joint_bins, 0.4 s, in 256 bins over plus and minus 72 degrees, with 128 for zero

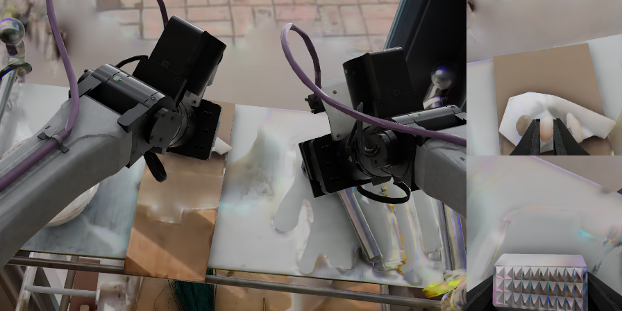R joints 14 109 81 -32 -2 -3, 456 -194 16, 47 15 -87, 30 -95 0, 60. L joints -35 132 121 -44 -10 -14, 493 -6 50, 56 -19 -81, -32 -95 0, 9. Camera -6 2 714, 56 -8 -82, -5 -100 6

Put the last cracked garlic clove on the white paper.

128 128 128 128 128 128 216 128 129 129 127 129 128 68
